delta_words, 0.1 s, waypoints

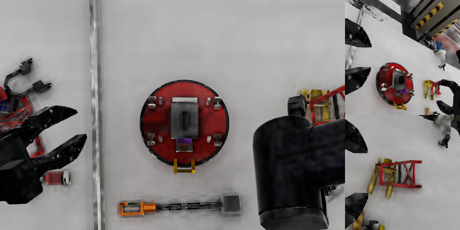R 236 972 232, 25 82 52, 23 47 -85, 71. L -160 860 205, 60 57 56, 32 47 -82, 36. Camera 1071, 0 97 25, 100 0 0

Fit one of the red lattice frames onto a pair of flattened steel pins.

R right 3 down 2 tipaway 0 open 1 L right 0 tipaway 0 open 1
